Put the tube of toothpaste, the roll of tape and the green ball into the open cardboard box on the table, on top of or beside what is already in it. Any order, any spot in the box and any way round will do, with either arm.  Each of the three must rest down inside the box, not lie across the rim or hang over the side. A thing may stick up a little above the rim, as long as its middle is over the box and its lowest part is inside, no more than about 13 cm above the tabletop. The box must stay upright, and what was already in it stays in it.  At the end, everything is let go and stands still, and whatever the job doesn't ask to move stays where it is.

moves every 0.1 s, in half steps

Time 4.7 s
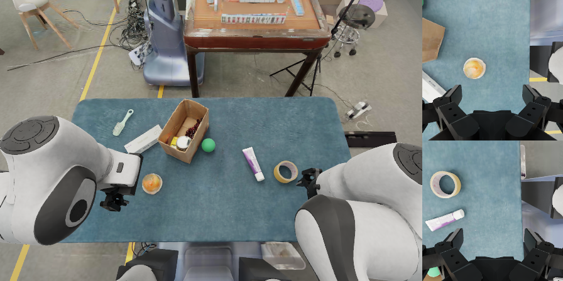C566 R564642265497600496490496401085e556553150 L439641273501600496495496400085e431554158

L521512519502504502500
L540522538504508502500
L542524538504508504500
L554538547502510504500
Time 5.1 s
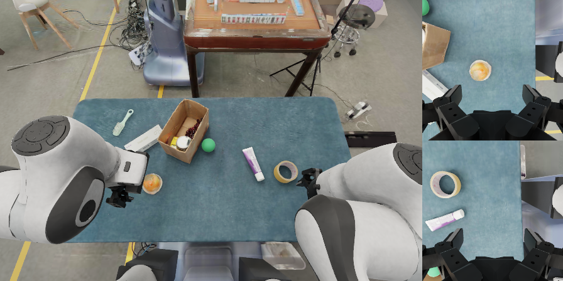C566 R564642265497600496490496401085e556553150 L442641276500600499492499400085e431553159

L561544555500508504500
L569550564500510504500
L557542555498506504500
L561542557498506504500
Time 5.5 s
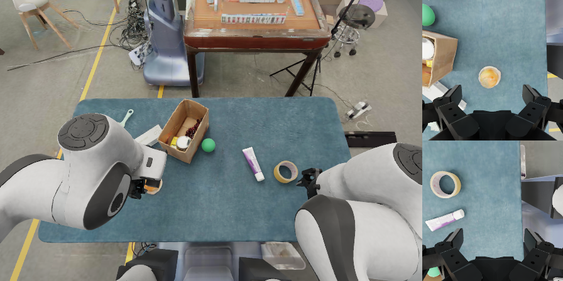C566 R564642265497600496490496401085e556553150 L451647283497600502486502401085e432550168

L563542561498508504500
L569544568500510504500
L557538555500508504500
L557542559500508506500
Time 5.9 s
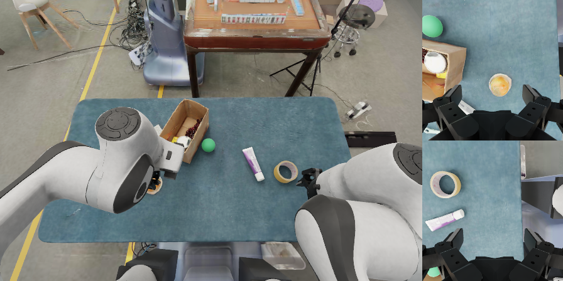C566 R564642265497600496490496401085e556553150 L459651290496600504481503402085e434547178

L559544563500508508500
L563546569502510508500
L551540557500508508500
L555546559500508508500
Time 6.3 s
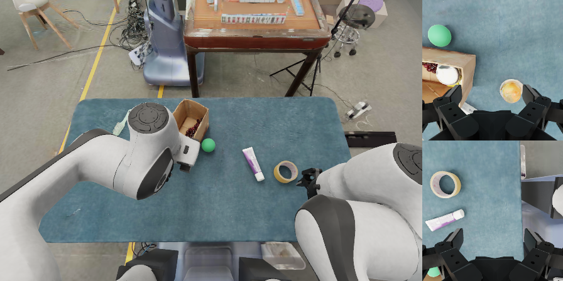C566 R564642265497600496490496401085e556553150 L468656297493600506475504403085e437546190

L557548563502508508500
L565550569504510508500
L553544557502508506500
L557548559500508506500
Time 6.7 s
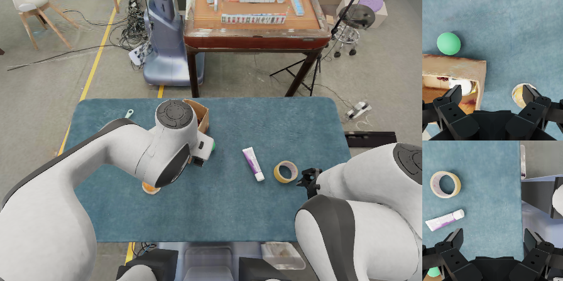C566 R564642265497600496490496401085e556553150 L475661305491599508470505405085e439546201

L557550563502508506500
L563554571502510506500
L555548559502508506500
L557552559502508506500
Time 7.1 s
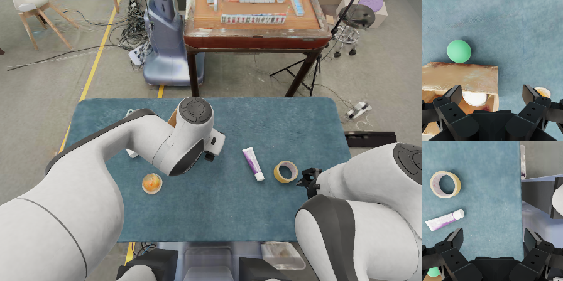C566 R564642265497600496490496401085e556553150 L482666312488599511465506407085e442548212

L559556563502508506500
L563560567504510506500
L553552557502508504500
L553560557502508506500
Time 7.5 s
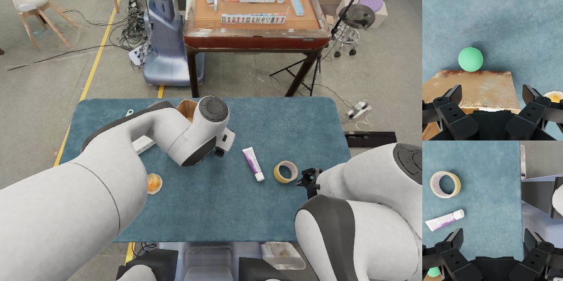C566 R564642265497600496490496401085e556553150 L490672319486598513460506409085e445552223

L551566561502510506500
L553570563504510506500
L545562554502508504500
L530566546502504504500
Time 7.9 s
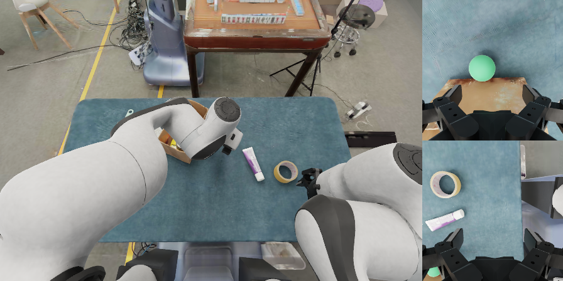C566 R564642265497600496490496401085e556553150 L496679325484598515455506411085e448557232

L514562539
L504558532502502504500
L503552526
L503546522
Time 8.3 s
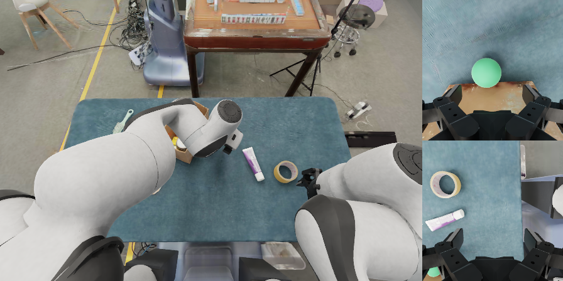C566 R564642265497600496490496401085e556553150 L497685328483597515453505412085e450560238

L505538520
L503534518
L503532518504500502500
L503532518
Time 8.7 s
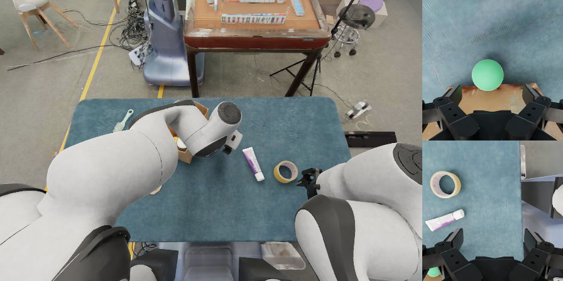C566 R564642265497600496490496401085e556553150 L497689330483597515453505412085e451562240

L503534518
L505528516
L503524514
L503518512
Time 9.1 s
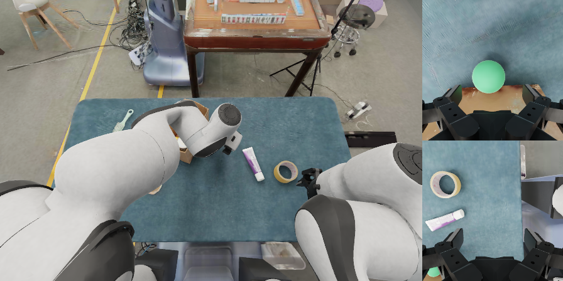C566 R564642265497600496490496401085e556553150 L497691330482597515453505412085e451563241

L503516512
L503514512
L503514510
L503514510
L502516510
L502516510
L502516510
L502516510
L503516510
L504514508
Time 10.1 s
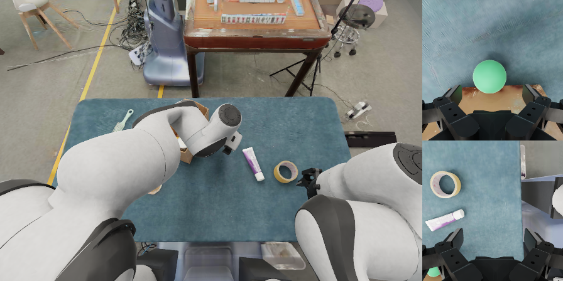C566 R564642265497600496490496401085e556553150 L497692331482597516453506412085e451564242

L504510508
L502506506
L502502506
L502502504
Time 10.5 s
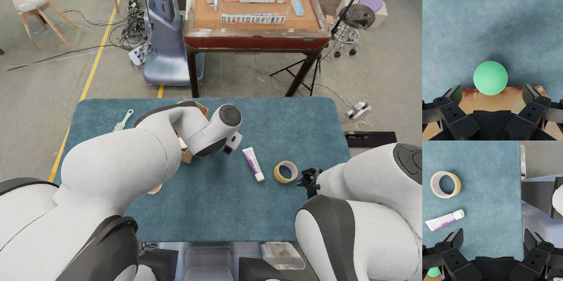C566 R564642265497600496490496401085e556553150 L497693331482597516453506412085e452565243

L502502504
L500502504
L500502504
L500502504
L500502504
L500502502
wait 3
L498530506
L496560510
L491580514
L491592514
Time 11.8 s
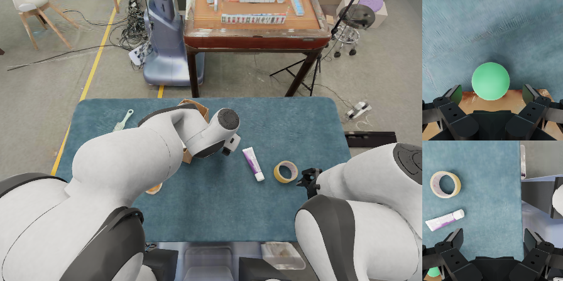C566 R564642265497600496490496401085e556553150 L496699332482597517453506412085e453568246

L493578514
L495556514
L499528512500502500460
L502506508500502500460
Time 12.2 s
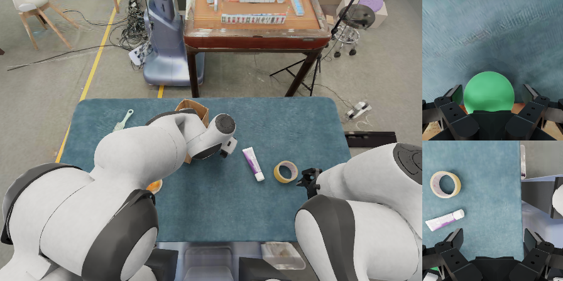C566 R564642265497600496490496401085e556553150 L495709333482597516453505412083e454573251

L504494506502502500460
L502490504502500500460
L500492502500500500460
L498492500500500500460
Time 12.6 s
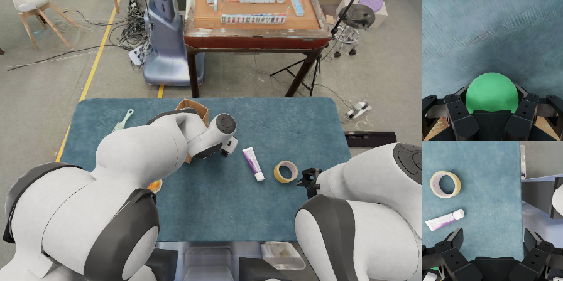C566 R564642265497600496490496401085e556553150 L495709334482597516453506412053e454573251

L498492500500500500460
L498494500
L498494500
L498494500
L498494500
L498460500
L498428500
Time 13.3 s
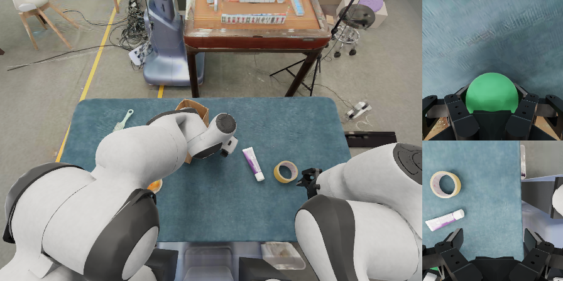C566 R564642265497600496490496401085e556553150 L495708335482597517453507412053e454573250

L498382498
L495344490
L493318482
L491358476
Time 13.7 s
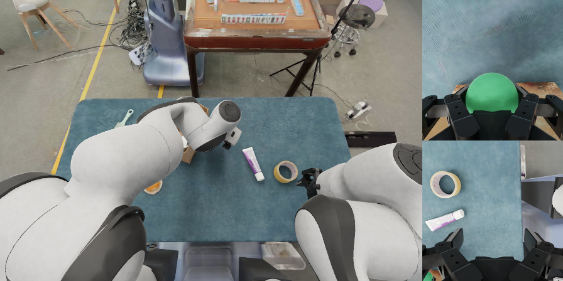C566 R564642265497600496490496401085e556553150 L496690338481596519453508412053e452566244

L487362471494502500490
L485368471490506498490
L483358471484510495490
L465350488482516495490
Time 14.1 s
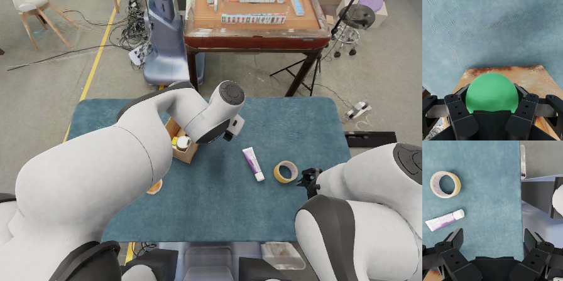C566 R564642265497600496490496401085e556553150 L496671338482597518451507413053e449559236

L448346505480518493490
L431384521480518493490
L424424530482518493490
L426462534482516493490
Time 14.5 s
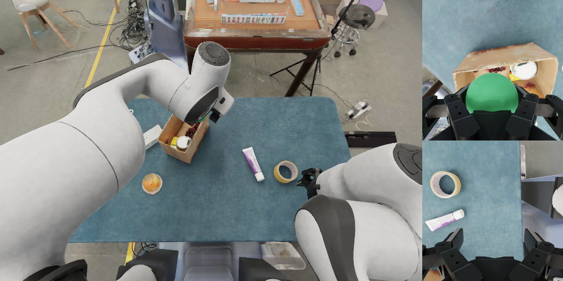C566 R564642265497600496490496401085e556553150 L485652343484598514445503417053e445556232

L449486519484514493490
L455506524484512491490
L456522530482514491490
L452530536482514491490
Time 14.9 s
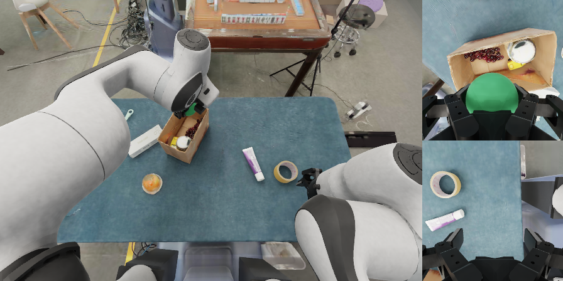C566 R564642265497600496490496401085e556553150 L475652348485598511441500419053e442557234

L458528534484512491490
L473536525486510491490
L487538513488508491490
L500538504488508491490
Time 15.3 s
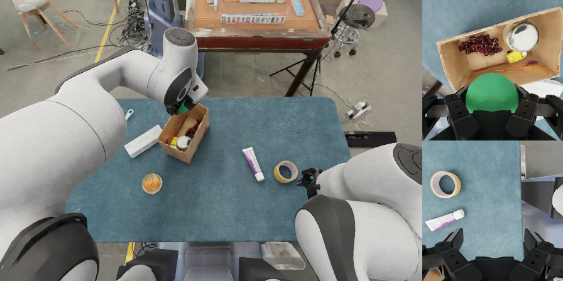C566 R564642265497600496490496401085e556553150 L469658353486599508438497421053e441560239

L504534500491508490490
L504528500493508490490
L504522502495506490490
L502518502495506490490
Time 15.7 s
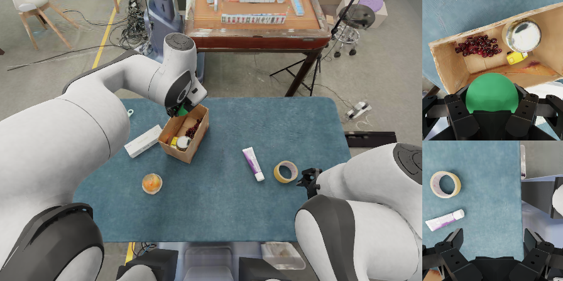C566 R564642265497600496490496401085e556553150 L468662354486599506437496422053e441562242

L504518502494506492490
L504518502494506492490
L504518502496506492490
L506512502497504490490
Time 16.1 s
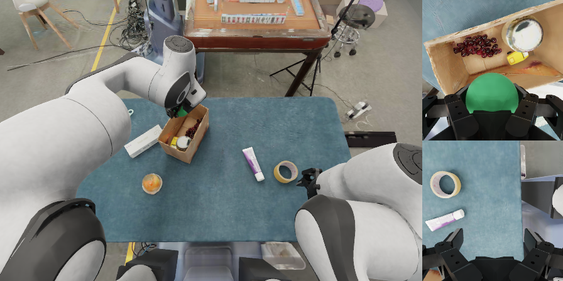C566 R564642265497600496490496401085e556553150 L467665354486599505437495423053e441563243

L506508500496504492490
L506502498496504492490
L506500498496504492490
L506500498496504492490
L506500498496504492490
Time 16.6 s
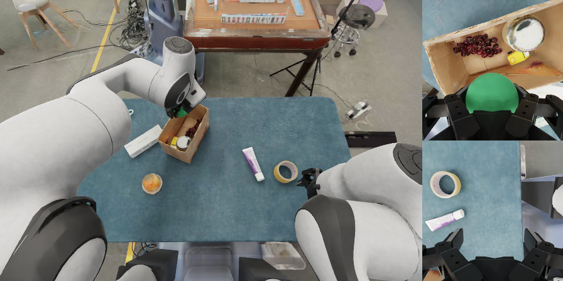C566 R564642265497600496490496401085e556553150 L467665354487599505437496423053e441563243

L508500498496504492490
L506500498496504492490
L506500498498502494490
L506500498
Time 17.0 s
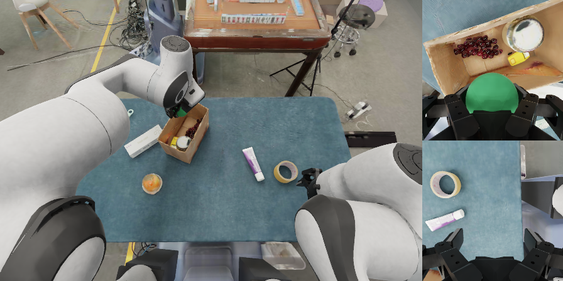C566 R564642265497600496490496401085e556553150 L467665354489599505436496424053e440563244

L508500498
L508500498
L508500496
L508500496
L508500496
L508500496
L508500496
L506500498
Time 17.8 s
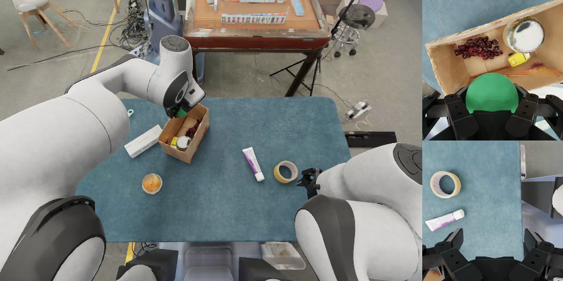C566 R564642265497600496490496401085e556553150 L468665354490599504435497424053e440563244

L504500498
hold
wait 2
L500530498
L500560496
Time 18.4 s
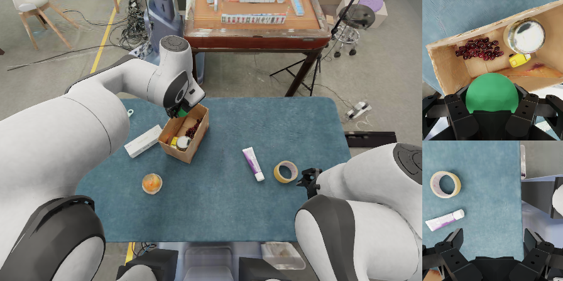C566 R564642265497600496490496401085e556553150 L468666354491599504435497424053e440563244

L500572496
L498590494
L496596494
L492584496
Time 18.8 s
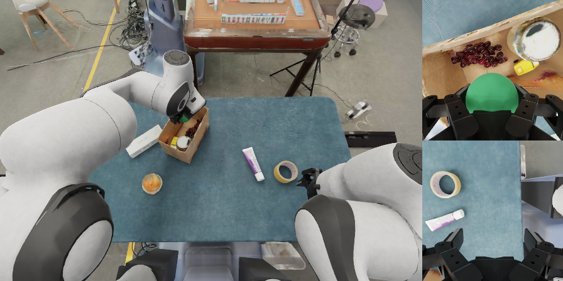C566 R564642265497600496490496401085e556553150 L469679354493600503435498424053e440567248

L490584496502500506490
L488580497502498508490
L486574497504498508490
L488552497504498508490
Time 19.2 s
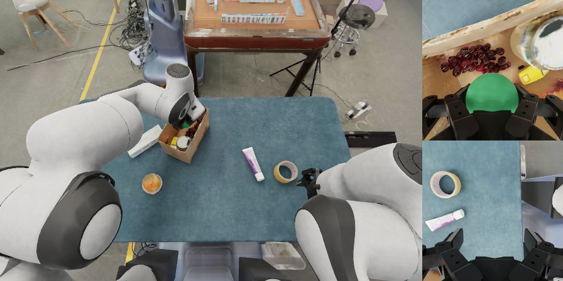C566 R564642265497600496490496401085e556553150 L469690354494600502434498425053e440571253

L488544497504498508490
L490536498503498510490
L490532498503498510490
L490532498503498510490
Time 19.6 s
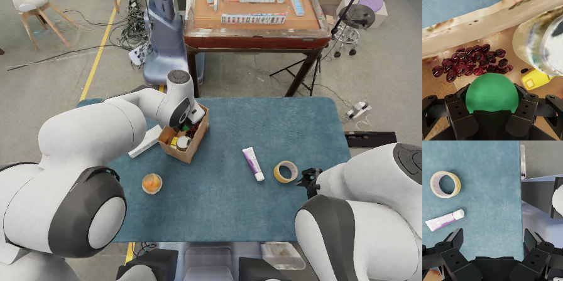C566 R564642265497600496490496401085e556553150 L469696354495600502434498424053e440574255

L490528500503498510490
L490526500503498510490
L490524500505498510490
L492522502505498510490
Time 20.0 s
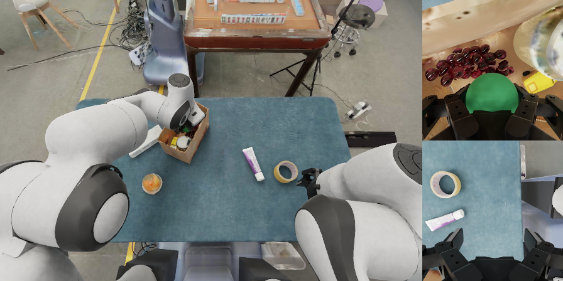C566 R564642265497600496490496401085e556553150 L469700354495600502435498424053e440575256

L492522500505498510490
L492516500503500510490
L492510500503500510490
L492506500503500510490
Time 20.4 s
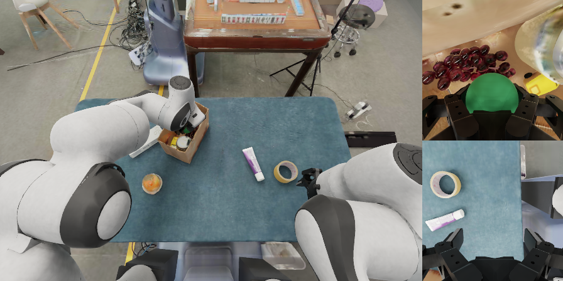C566 R564642265497600496490496401085e556553150 L469702354494600502435498424053e441576257

L492502502503498510490
L492502502503498510490
L490502502503498510490
L490502502503498510490
L490502502503498510490
L492502502504498508490
L492502502504498508490
L494502500504500508490
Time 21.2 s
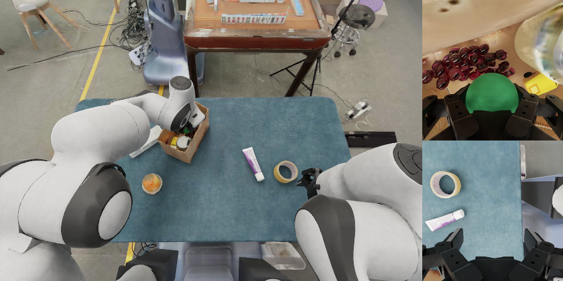C566 R564642265497600496490496401085e555553150 L469702354493600502435498424053e441576257

L494500500504500506490
L494500500504500506490
L494500500504500506490
L494502500504500506490
L494502498502498506490
L494502498502498506490
L494502498502498506490
L494502498502500506490
L494502498502500506490
L494502498502500506490
L494502498502500506490
L494502498502500506490
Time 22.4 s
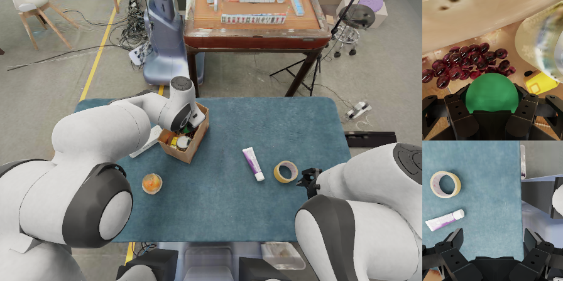C566 R564642265497600496490496401085e555553150 L468702354492600503435497424053e441576257

L496502498
L498500496
hold
L496500496
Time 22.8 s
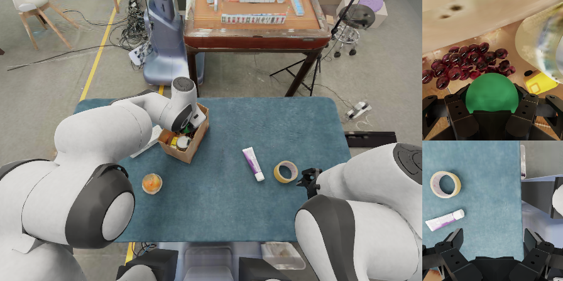C566 R564642265497600496490496401085e556553150 L468702354491599504435497424053e442576257

L496500498
L496500498
L496500498
L498500496
hold
R528500493 L498500496500498500521
R557500489 L498500498500498500521
R585500482 L498478498500500500521
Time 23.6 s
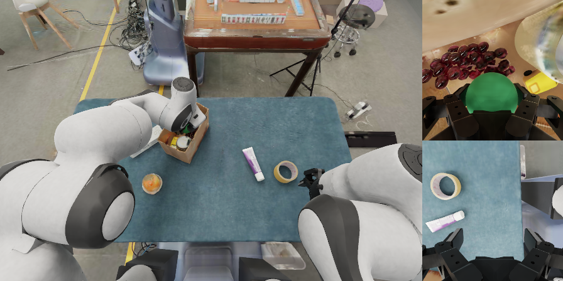C566 R567642265497600496490496401085e556553150 L468702354490599504435497424065e442576257

R603500477 L498456498500500500514
R609500473 L498434498
R581498478 L498436496
R577498478 L498416492
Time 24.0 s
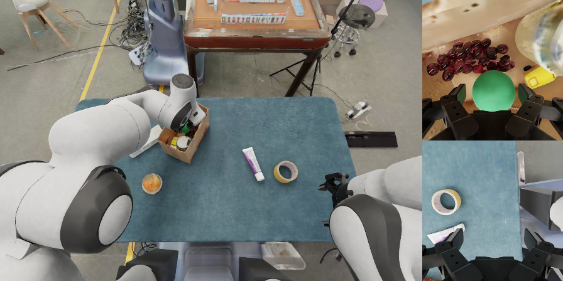C566 R580642262496600497489496401085e555553150 L468697355490599505435498424073e442574255

R577496480 L501402488
R589496478 L503390484
R577496482 L505404484
R569496483 L507402482494502496500
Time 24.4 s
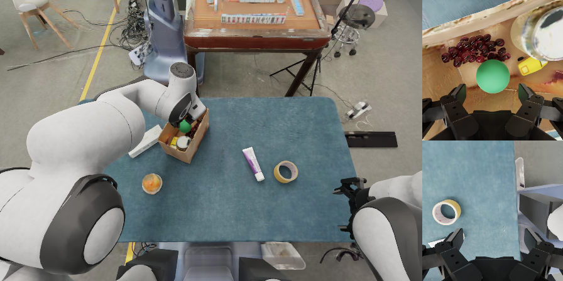C566 R590642259496600498489497401085e555554150 L467685356488599506436497424073e441570251

R561498487 L509402478494502494500
R559500489 L513396479492504494500
R551502491 L511412481494504494500
R538502494 L532420470492506492500
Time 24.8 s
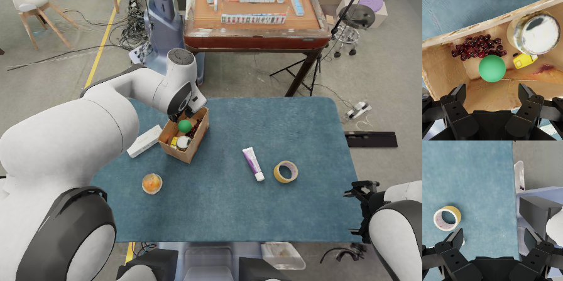C566 R596642258496600498489498401085e555554150 L468673356487599507436497424073e442565246

R526504497 L550430458492508492500
R520502499 L569434447490510492500
R518502499 L558446453492510492500
R518502499 L565456449492508494500
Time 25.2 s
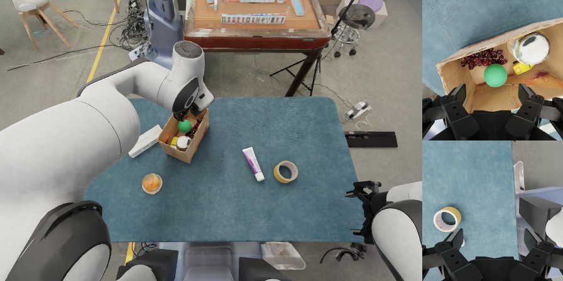C566 R597642258496600498489498401085e555553150 L476666352489599506433497426073e443563243

R518502499 L571466443492508494500
R518502499 L579472436492508494500
R514502499 L567476441492506494500
R510502500 L569480437492504494493
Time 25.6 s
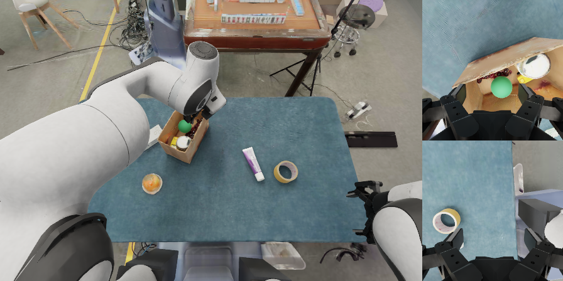C566 R598642258497600497490497401085e555553151 L486664348490599506430497429073e445562241

R506502500 L571484433492504494493
L578486430492504494494
L563486437494502494500
L565488435494502494500
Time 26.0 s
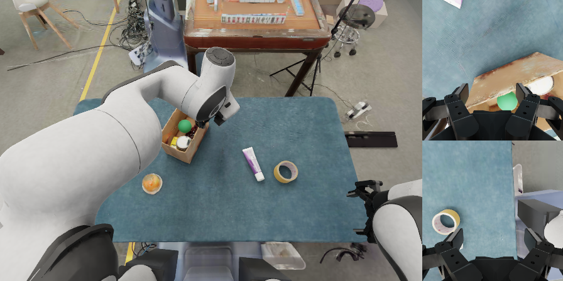C566 R599642258497600496490496401085e555552152 L498664342492600505428497431066e448561240

L567490433494504494500
L575494432494504494500
L561494439494502496500
L565496439494504496492
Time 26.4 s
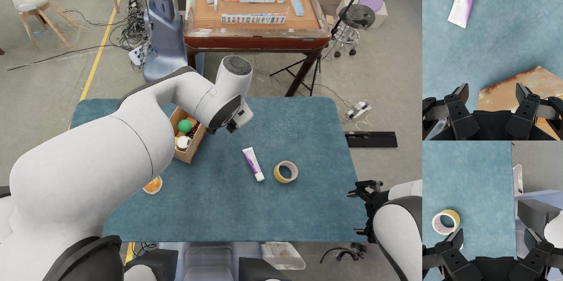C566 R599642258497600496490496401085e555552152 L508664335492600505426497433066e450561239

L569498439494504494492
L575502438494504494493
L563502447494502494500
L567506447494504494500
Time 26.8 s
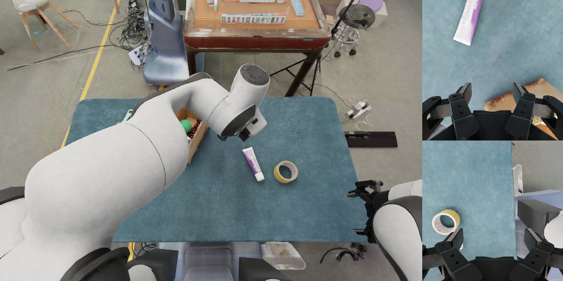C566 R599642258497600496490496401085e555552152 L518665329493600504424497435058e453561237

L571512449494504494500
L581516448494504494500
L570516455494504494500
L574520458494504494492
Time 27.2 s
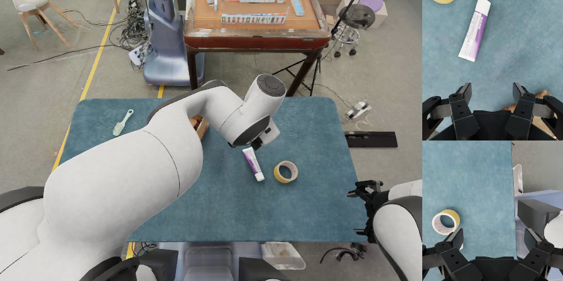C566 R599642258497600496490496401085e555552152 L528667322494600503423497437058e456562237

L578522460494504494492
L586524458494504494493
L574518468496504494500
L578520468496504494500
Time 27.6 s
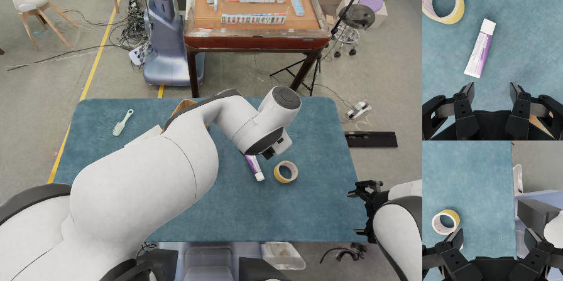C566 R599642258497600496490496401085e555552152 L538670315495600502421498439050e460564237

L580520468496506496500
L586522466496506496500
L573518474496506496500
L577522472498506496500
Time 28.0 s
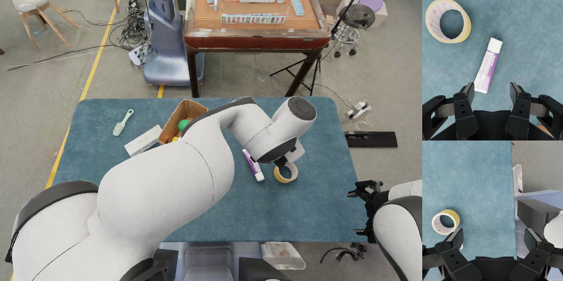C566 R599642258497600496490496401085e555552152 L548673310497600501419498441050e464566239

L577526472498506496500
L586528468498506496500
L573522474498504498500
L575526474498504498500
